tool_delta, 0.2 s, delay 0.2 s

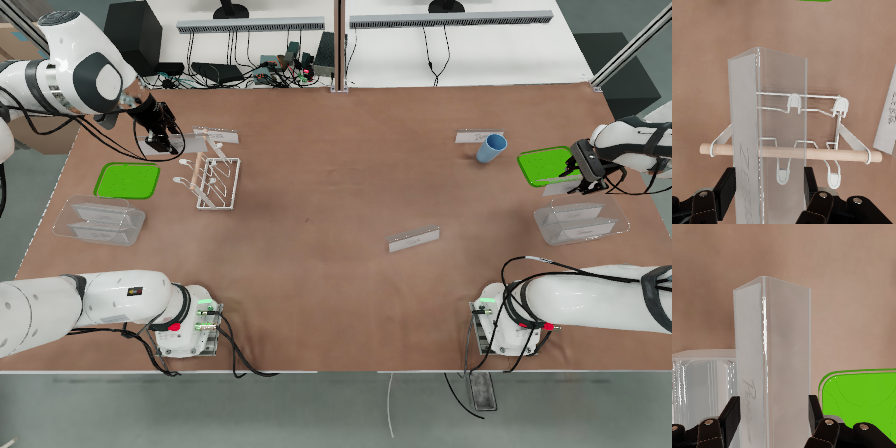R 772 779 435, -3 100 0, -15 -1 99, 60. L -497 653 510, 1 100 -1, -5 1 100, 60. Camera 936, -1 94 35, 100 1 0

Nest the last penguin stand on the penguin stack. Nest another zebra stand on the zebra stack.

R448440488501497499461 L580480500499501510459
